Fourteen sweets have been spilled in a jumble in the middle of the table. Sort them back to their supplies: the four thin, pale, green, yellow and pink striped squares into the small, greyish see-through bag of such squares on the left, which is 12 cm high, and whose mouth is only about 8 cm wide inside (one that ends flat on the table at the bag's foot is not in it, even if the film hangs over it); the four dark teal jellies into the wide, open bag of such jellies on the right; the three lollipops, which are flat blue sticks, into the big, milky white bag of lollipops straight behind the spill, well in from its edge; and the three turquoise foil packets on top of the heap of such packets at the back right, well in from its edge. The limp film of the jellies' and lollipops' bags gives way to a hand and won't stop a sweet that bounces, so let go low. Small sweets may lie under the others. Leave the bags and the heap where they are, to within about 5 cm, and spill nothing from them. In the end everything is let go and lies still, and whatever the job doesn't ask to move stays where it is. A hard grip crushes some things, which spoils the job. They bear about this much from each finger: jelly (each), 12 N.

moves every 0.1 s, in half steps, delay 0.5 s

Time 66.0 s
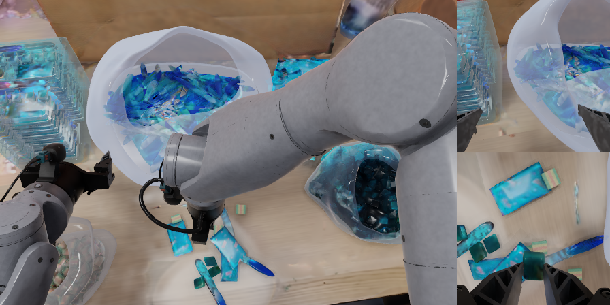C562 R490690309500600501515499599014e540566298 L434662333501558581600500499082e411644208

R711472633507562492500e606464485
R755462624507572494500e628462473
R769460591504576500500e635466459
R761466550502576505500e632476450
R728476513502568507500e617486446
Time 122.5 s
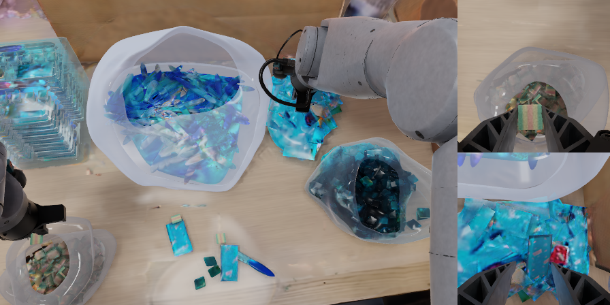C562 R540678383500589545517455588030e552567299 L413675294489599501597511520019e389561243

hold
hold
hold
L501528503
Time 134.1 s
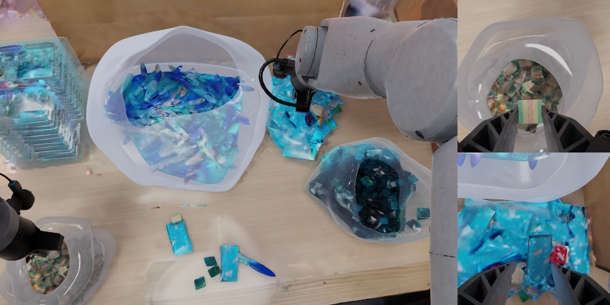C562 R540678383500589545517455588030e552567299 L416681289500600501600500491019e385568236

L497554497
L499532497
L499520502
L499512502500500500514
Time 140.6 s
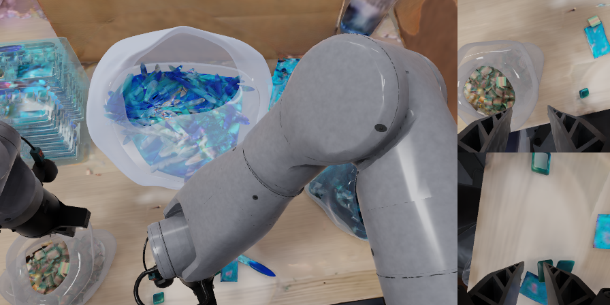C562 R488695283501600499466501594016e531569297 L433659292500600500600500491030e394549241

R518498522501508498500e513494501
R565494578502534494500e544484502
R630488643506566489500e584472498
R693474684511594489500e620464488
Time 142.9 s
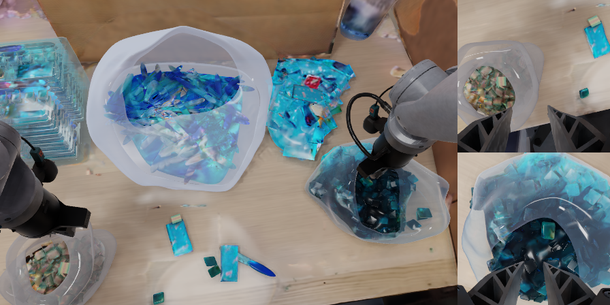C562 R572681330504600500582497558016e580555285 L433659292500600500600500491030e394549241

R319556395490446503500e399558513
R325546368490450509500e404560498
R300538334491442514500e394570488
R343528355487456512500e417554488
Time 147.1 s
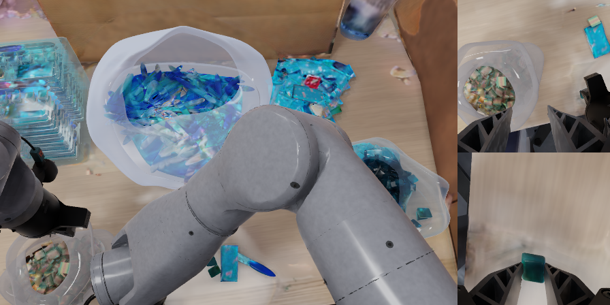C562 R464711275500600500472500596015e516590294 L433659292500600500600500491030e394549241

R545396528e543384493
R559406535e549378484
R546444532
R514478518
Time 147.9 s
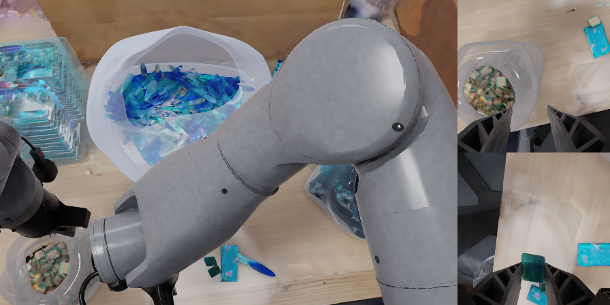C562 R473681279500600499472501596015e527563294 L433659292500600500600500491030e394549241

R538500559503520497500e528490504
R581498618507540494500e562482506
R628494664507560494500e594476506
R673488683508574497500e620474500
R714484679508584497500e636474490
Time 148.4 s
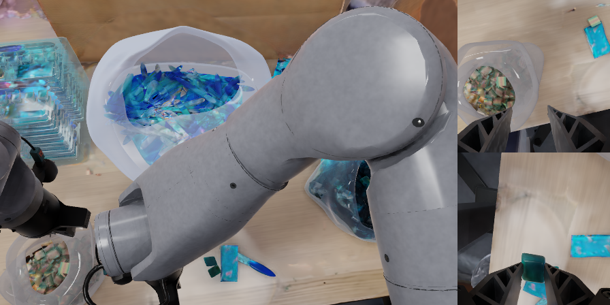C562 R474680281500600500472500596015e530560294 L433659292500600500600500491030e394549241

R743484649506588500500e644480475
R754490609505588504500e645488463
R751496565502586507500e639498454
R728506524499578508500e624508449
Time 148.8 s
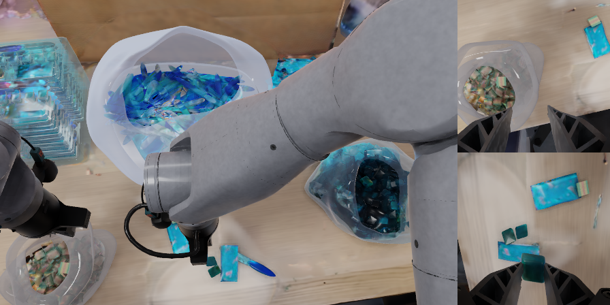C562 R493679304504600503502497600015e542557294 L433659292500600500600500491030e394549241

R689514497498564510500e603512449
R637516481498548510500e576514458
R583510484500530506500e547510473
R533504493501512503500e520504486
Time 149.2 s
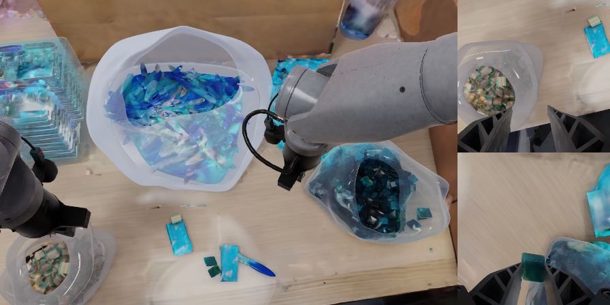C562 R540678330506600503557495582015e568553290 L433659292500600500600500491030e394549241

R504500500
hold
hold
hold
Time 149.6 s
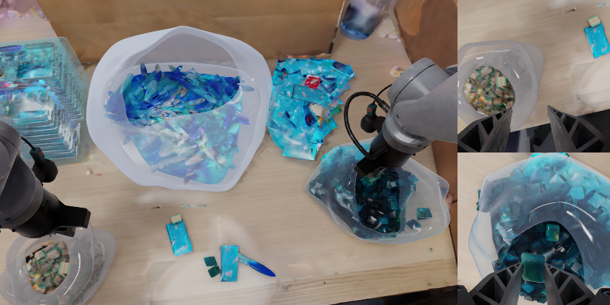C562 R574680329501600500584499554015e586555282 L433659292500600500600500491030e394549241

hold
R500512500
R500524500
R501532498
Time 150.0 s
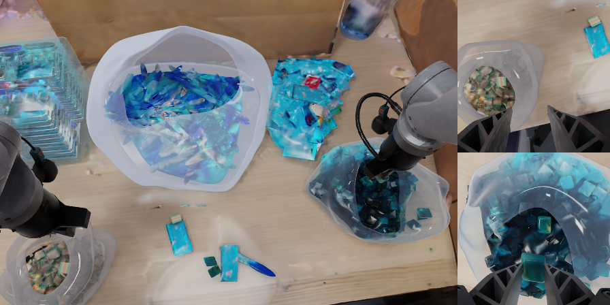C562 R576680329500600500586500551015e589556280 L433659292500600500600500491030e394549241

R500532500
R500522500
R502524501
R501528503
R501532498
R501532498
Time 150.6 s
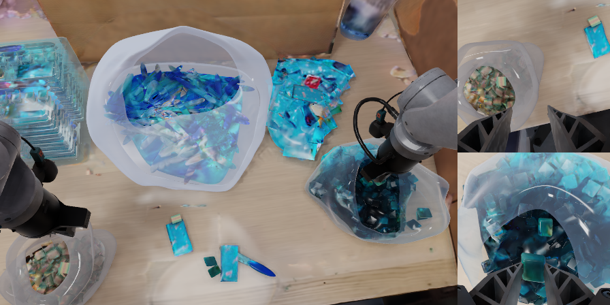C562 R576684329500600501586500551015e588558282 L433659292500600500600500491030e394549241

R500522500
R500518500
R499518502
R500514500498500499517
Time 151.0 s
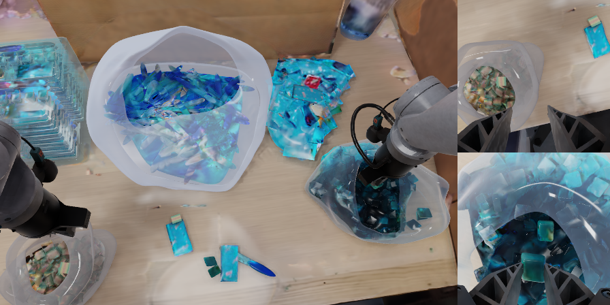C562 R576689329500600501586500551015e588561284 L433659292500600500600500491030e394549241

R500508500498500499517
R496462500500500500510
R490420498
R470402499502500501524
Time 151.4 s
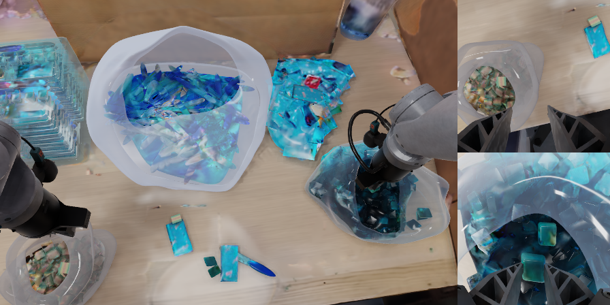C562 R576694329500600501586500551015e587564286 L433659292500600500600500491030e394549241

R455406496502500501524
R469444497502498501514
R490478503
hold
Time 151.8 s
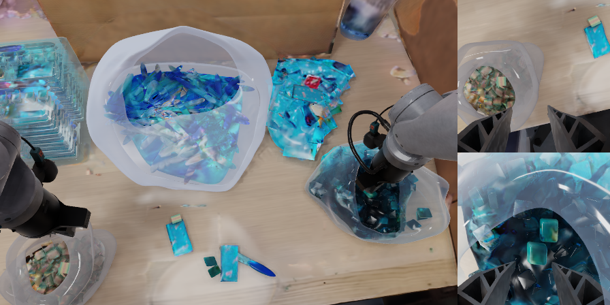C562 R576690328500600499586500551031e587563285 L433659292500600500600500491030e394549241

hold
hold
R493500506501500498500e494500504
R477506526506498496500e484504515
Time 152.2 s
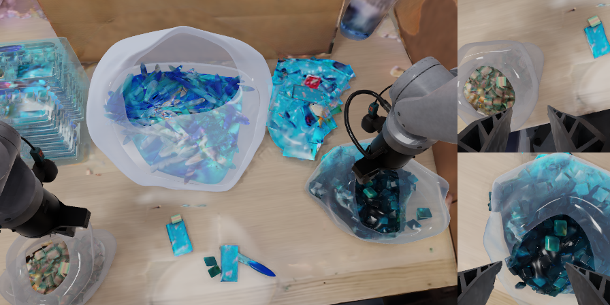C562 R570676327500600500586500550055e588553279 L433659292500600500600500491030e394549241

R449514549513496494500e466512532
R420524564517494494500e450524547
R387534566519494496500e436536557
R354546558518496498500e423550563
R324558536515498499500e414566564
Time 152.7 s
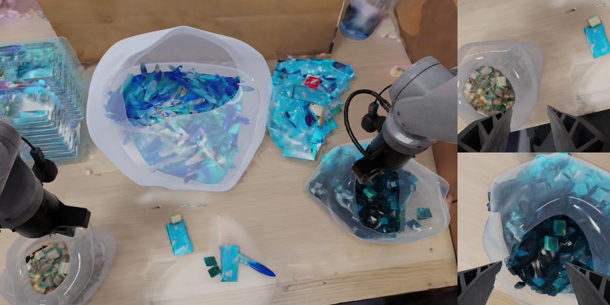C562 R570676328500600501586499550055e586553280 L433659292500600500600500491030e394549241

R300568503509502504500e407580559
R289576463502506507500e402592549
R291576425495510509500e403598536
R301570393486512510500e408602523
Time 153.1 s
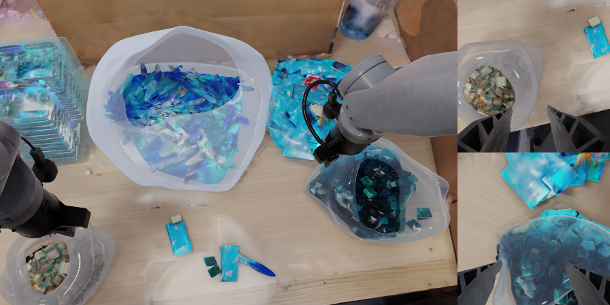C562 R552681341504599514585489551055e577558289 L433659292500600500600500491030e394549241

R320558370478514507500e415598511
R348546364476516506500e425590500
R377532368475514503500e438576494
R412520392478510502500e454558491
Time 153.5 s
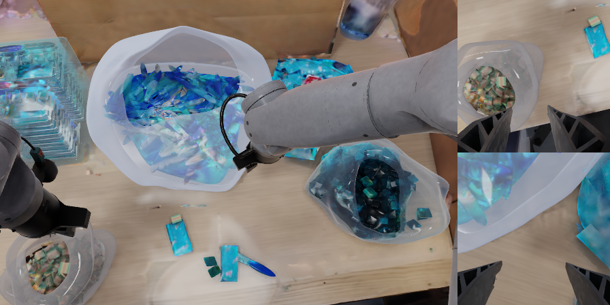C562 R515692342502598521588488545055e560573299 L433659292500600500600500491030e394549241

R444510432487506501500e472534494
R479504471494502500500e489516496
R493502491
hold
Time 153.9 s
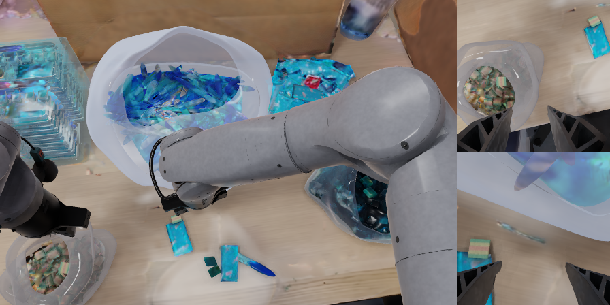C562 R482702319501600508593497535055e545590301 L433659292500600500600500491030e394549241

hold
hold
hold
R498508499
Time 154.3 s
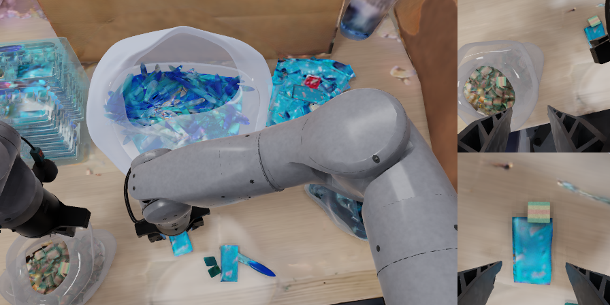C562 R473704307500600500595500532055e539596300 L433659292500600500600500491030e394549241

R498516499500498500500
R498522499
R501524498e511538493
R501524498e514542492
R502524494
R503518499
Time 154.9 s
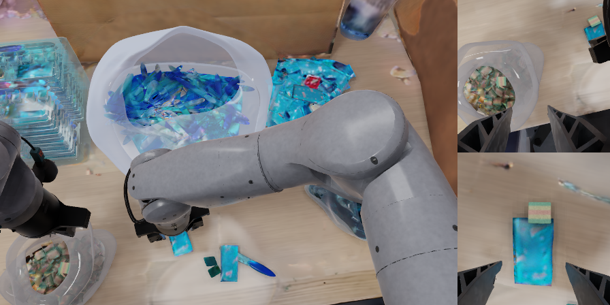C562 R473704307500600500595500532055e539598300 L433659292500600500600500491030e394549241

R502512501
R500506500500498500494
R500504500500498500494e507510498
R502502501500500500487e507510498
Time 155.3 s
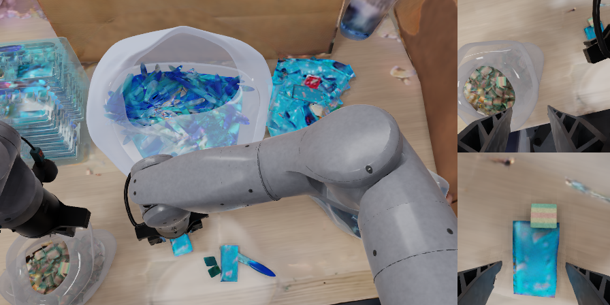C562 R473709307500600500594500533055e539603299 L433659292500600500600500491030e394549241

R503502499500502500487
R504500501500500500487
R500500500500500500487
R502500501500500500487
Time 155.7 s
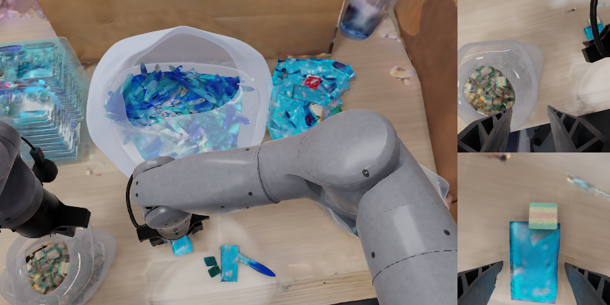C562 R473710307500600500594500534051e539605298 L433659292500600500600500491030e394549241

R502500501500500500490
R500500500500500500491
R500500500500500500494
R500500500500500500504
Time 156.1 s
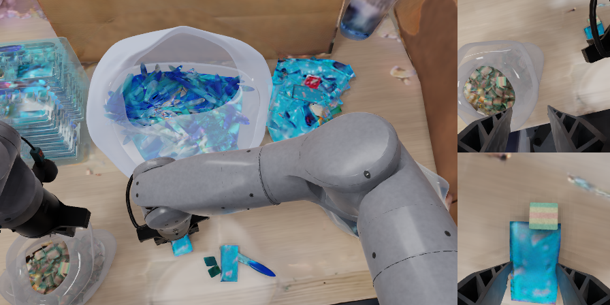C562 R473711307500600500594500534035e540606298 L433659292500600500600500491030e394549241

R501454503
R503408503
R514388526
R531394544e560454510
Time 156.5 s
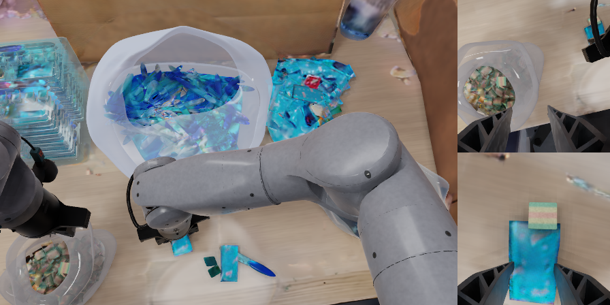C562 R473711307500600500594500533033e540605298 L433659292500600500600500491030e394549241

R525436535e545480504
R508478514
hold
hold
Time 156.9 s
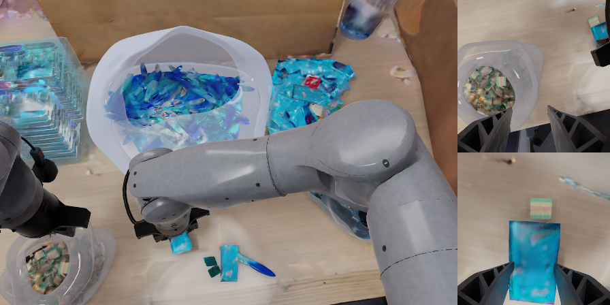C562 R474700306501600499594500534033e543601300 L433659292500600500600500491030e394549241

hold
R498498512501504503500e504502500
R492494550505514508500e511510498
R492488606511528517500e521522495
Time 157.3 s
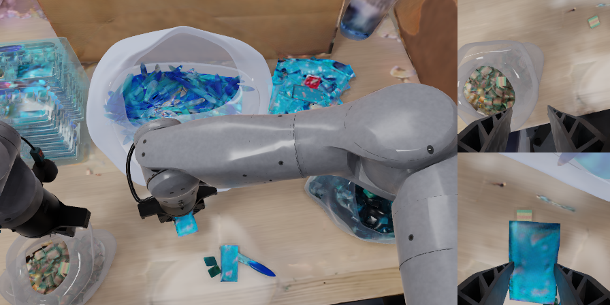C562 R477689311500600500594500534033e550596301 L433659292500600500600500491030e394549241

R508484655515542523500e531530492
R544486690517554523500e538538489
R593492706516564519500e542542486
R647506705515570516500e546544481
R693520684513572511500e546542479
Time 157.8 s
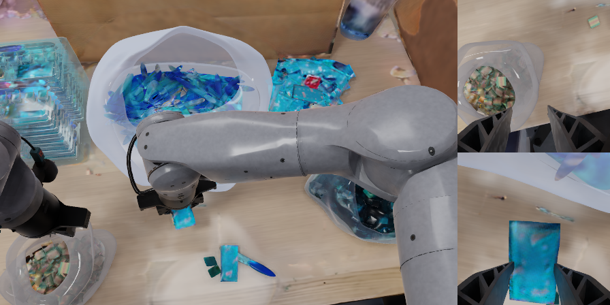C562 R476688318496600503596503528033e551597300 L433659292500600500600500491030e394549241

R731536647509570504500e547540477
R739544603506564500500e543534476
R722548563503554499500e538528478
R681542530501542498500e528522483
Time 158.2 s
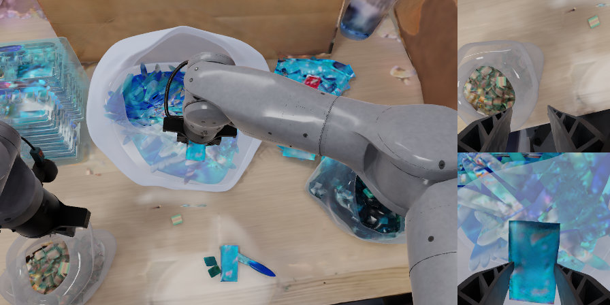C562 R486685356485597520598517493033e558604298 L433659292500600500600500491030e394549241

R614528509499526497500e517514489
R547514501498510499500e506506496
R508504501
hold
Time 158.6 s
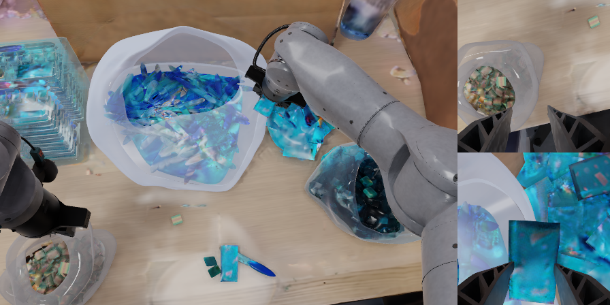C562 R529690384494594532585522452033e566611294 L433659292500600500600500491030e394549241

hold
hold
hold
R499500502502500501521
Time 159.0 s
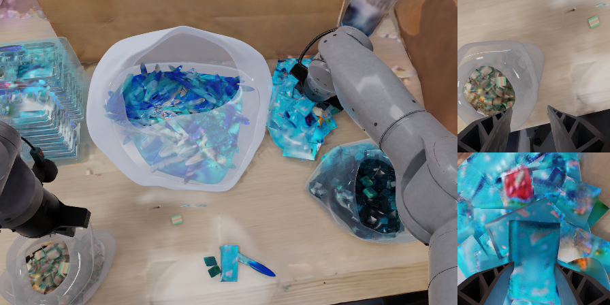C562 R549695386500595532577520440033e570613292 L433659292500600500600500491030e394549241

R500502500502500501521
R501500498500500500514
hold
R489462483
R478426468
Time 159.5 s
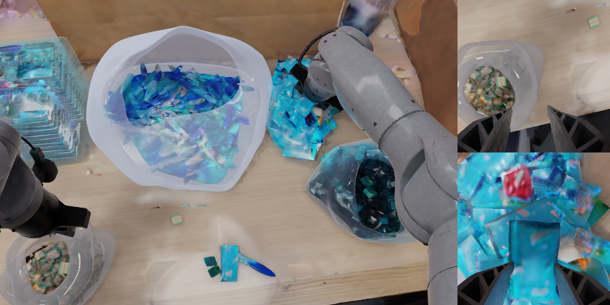C562 R549695386500595532577521440036e569613292 L433659292500600500600500491030e394549241

R466410455502500501494
R464414448503500499494
R476450467502498501487
R493482491502498501488
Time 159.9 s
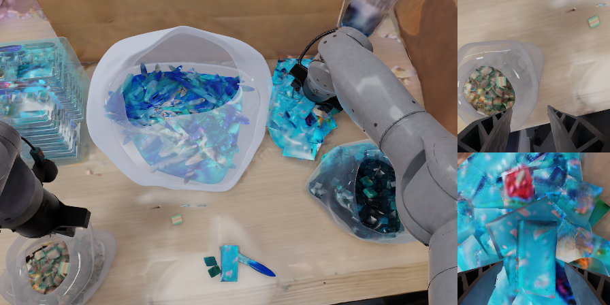C562 R548694385500595532577520440053e571613292 L433659292500600500600500491030e394549241

R504498500500500500492
hold
hold
hold
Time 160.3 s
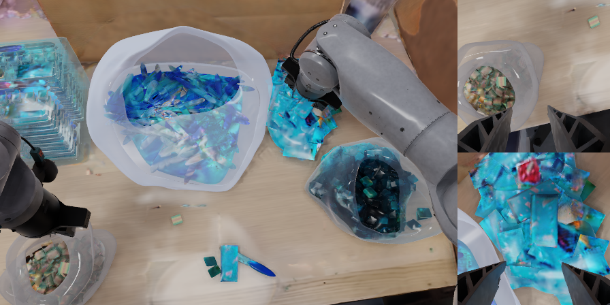C562 R541679377500595532577520439046e581611288 L433659292500600500600500491030e394549241

hold
hold
hold
L497504507501500503500e505496508
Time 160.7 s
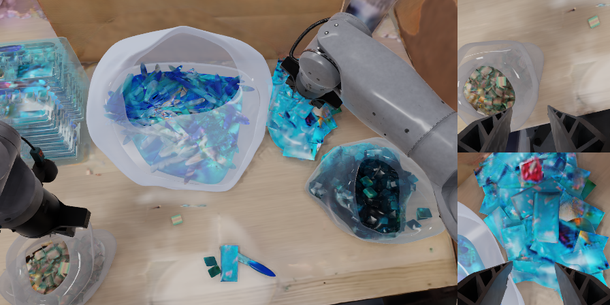C562 R541678376500595533577521440036e582610288 L433659292500600500600500491030e395549241

L491512524502504505500e518492526
L485526546505512508500e533490549
L483540566508520514500e548490572
L489552579509528516500e564498591
L508564586508540514500e579508602
L532576585505552510500e592524607
L560588574501562509500e603540607
L586598554496568505500e610554599
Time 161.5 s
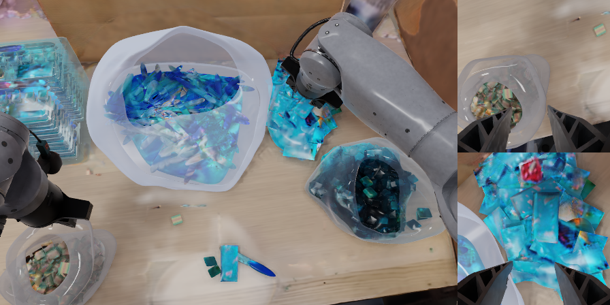C562 R541678376500595533577521440036e582610288 L431662299496600504599504485030e399548248

L609602528489572500500e613566585
L619600502485572499500e611572570
L618592483484566498500e602570552
L606580469482558497500e587564535
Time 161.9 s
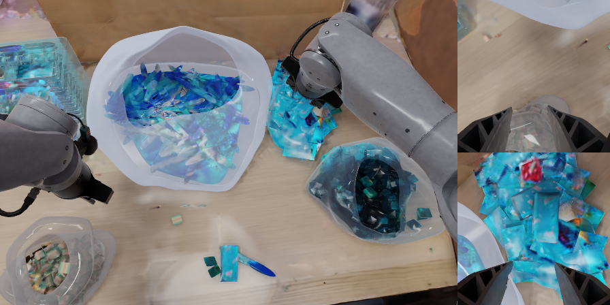C562 R541678376500594533577521440036e582610288 L435675317491599512589513456030e415551266

L582560469486544497500e567552521
L553536477493526497500e541532511
L521514489496510500500e518514504
L505504498
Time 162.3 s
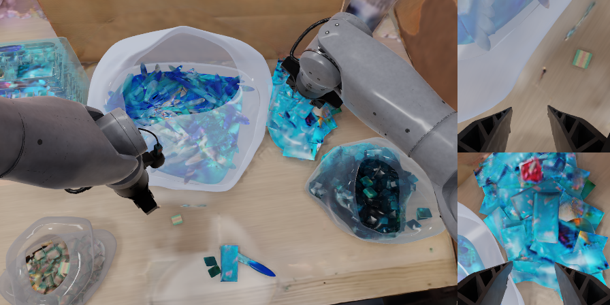C562 R541678376500594533577521440036e582610288 L456694322497600508557508418030e435562282

hold
hold
hold
hold
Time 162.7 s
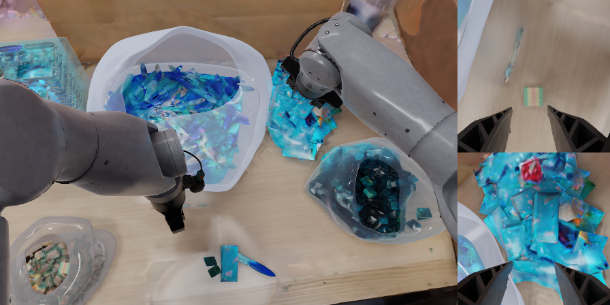C562 R541678376500594533577521440036e582610288 L470704317500600500533500406030e447571286

L501506498
L501510498
L501514498500498500500
L499510502
L498510499
L497512501502498501500
